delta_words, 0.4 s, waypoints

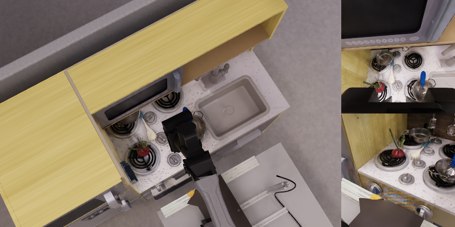R 12 1407 283, -39 67 63, 88 8 46, 28. Camera 1647, 0 97 25, 100 0 0

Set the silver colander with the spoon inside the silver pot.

R right 97 down 87 away 40 tipnear 28 ccw 1 tipleft 14 close 1
